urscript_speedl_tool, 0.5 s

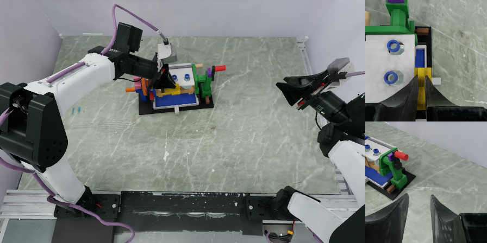R 297 488 333, -62 0 78, 78 0 62, 29. L -31 572 382, 87 48 6, 11 -8 -99, 8. Camera 720, 0 92 39, 100 0 0

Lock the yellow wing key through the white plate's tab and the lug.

speedl(in_tool([0.000, 0.000, 0.000, 0.00, 0.00, 0.00]), a=5) # right
rq_move(171) # right
speedl(in_tool([0.000, -0.001, 0.000, 0.00, 0.00, 0.00]), a=5) # left
rq_move(255) # left
